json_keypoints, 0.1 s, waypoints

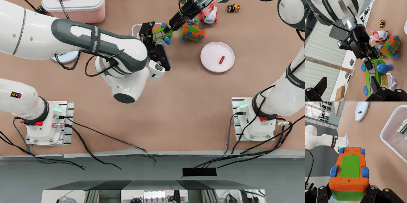R 339 -85 206, -50 75 -43, 39 -24 -89, 61. L 268 -34 312, 90 -32 -28, -38 -30 -87, 89. Camera -242 -14 1030, 28 0 -96, -2 -100 -1
{"right": {"points": [398.6, -175.4, 257.3, 323.0, -75.0, 241.8, 354.9, -94.7, 170.0]}, "left": {"points": [159.5, 4.7, 346.2, 247.2, -50.4, 264.8, 288.6, -17.4, 360.0]}}

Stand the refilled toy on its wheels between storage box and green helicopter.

{"right": {"points": [445.5, -203.9, 282.2, 379.0, -102.1, 276.1, 376.5, -114.4, 236.9]}, "left": {"points": [202.6, -13.3, 328.1, 293.0, -66.4, 248.3, 332.4, -30.4, 343.1]}}
